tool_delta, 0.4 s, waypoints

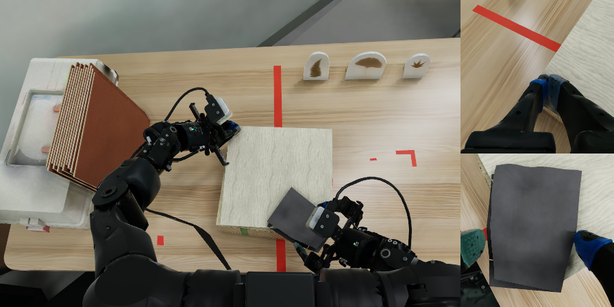R 73 836 172, -61 66 45, 55 -6 83, 83. L -74 837 402, 71 59 39, 47 1 -88, 0. Camera 928, -10 92 38, 99 11 0

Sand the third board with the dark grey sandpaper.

R475514476499498501466 L494504501498497500500
